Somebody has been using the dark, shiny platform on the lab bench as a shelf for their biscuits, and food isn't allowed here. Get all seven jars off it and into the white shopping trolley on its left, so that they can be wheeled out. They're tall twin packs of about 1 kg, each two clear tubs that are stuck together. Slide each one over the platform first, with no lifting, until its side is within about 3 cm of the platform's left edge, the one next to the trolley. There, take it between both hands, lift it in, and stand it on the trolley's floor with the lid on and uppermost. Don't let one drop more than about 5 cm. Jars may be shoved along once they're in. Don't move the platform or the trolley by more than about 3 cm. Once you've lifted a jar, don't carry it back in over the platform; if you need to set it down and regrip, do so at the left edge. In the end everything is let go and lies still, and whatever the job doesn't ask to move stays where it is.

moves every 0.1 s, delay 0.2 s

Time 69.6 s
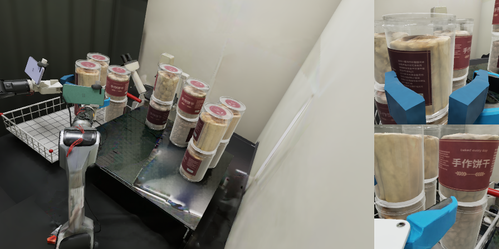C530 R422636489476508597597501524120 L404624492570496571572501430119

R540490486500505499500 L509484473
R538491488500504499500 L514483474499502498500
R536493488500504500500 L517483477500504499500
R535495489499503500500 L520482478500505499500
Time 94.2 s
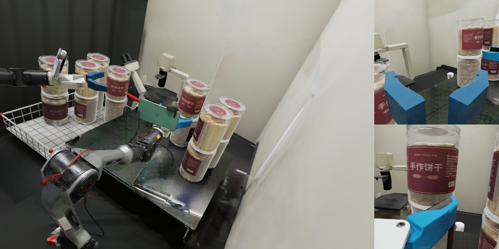C530 R521608455531490595595500469120 L442602471592489538539506408119

R517520504495503502500 L507491496494505495500
R516521504495503501500 L507491496494504495500
R517521504495503501500 L506491496494504495500
R519521503495503502500 L506490496494504495500
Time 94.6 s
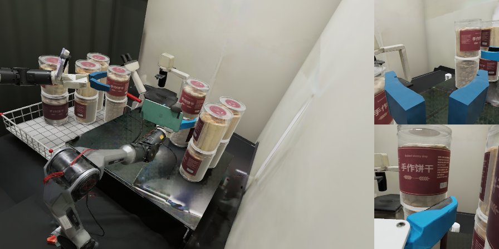C530 R524607454532490594595500468120 L444601471593489536537506407119

R516521503495503502500 L504490496494503495500
R512522504494502502500 L503491495494503495500
R509522504494501502500 L502492495494503495500
R509523504494502502500 L501492496494503495500
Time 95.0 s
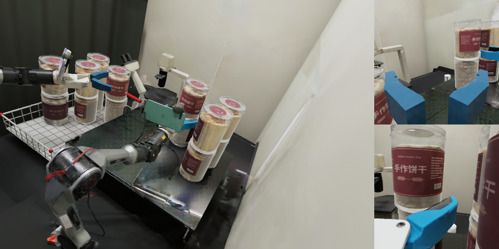C530 R526607454533489594594500467120 L445601471593489536536506407119

R509524504494502502500 L501492496494503495500
R509524505494502502500 L501491495494503495500
R508522504494501502500 L500492497494502496500
R506516502496501501500 L500494499495501497500
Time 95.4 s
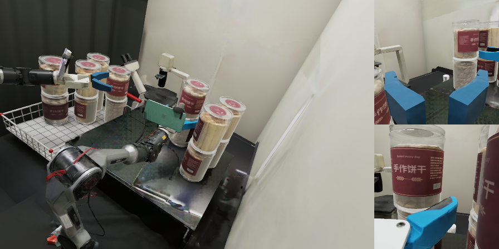C530 R527609455534491594594500466120 L445600470593488534535503406119

R503508500 L499496500497500498500
R501502500
hold
hold
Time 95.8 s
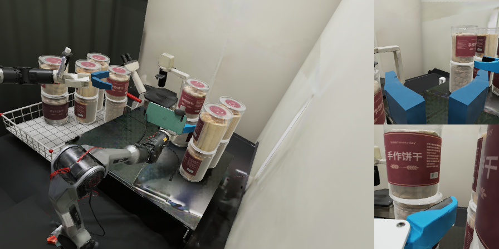C530 R528612455535494594594500465120 L445599470593487534534500406119

hold
R502501504
R504500508
R507499517
R508497524
R510496531
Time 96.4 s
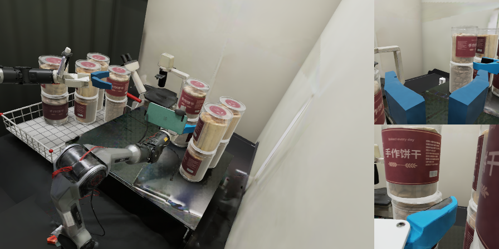C530 R531613458535495594594499465120 L445599470593487534534499406119

R510496535
R509497535
R508497532
R505497525
